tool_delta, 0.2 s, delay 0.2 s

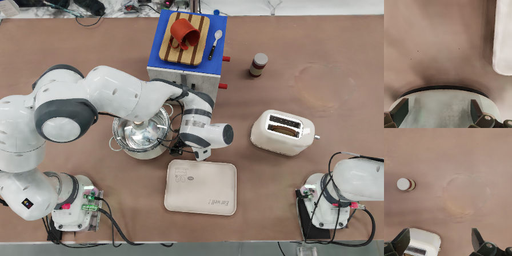R 570 501 599, 2 100 7, 100 -2 -2, 85. L -96 987 307, -61 77 19, -31 -2 -95, 85. Camera 1036, 0 94 35, 100 0 0

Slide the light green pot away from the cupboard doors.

R493492526497506499460 L491500509501500498500
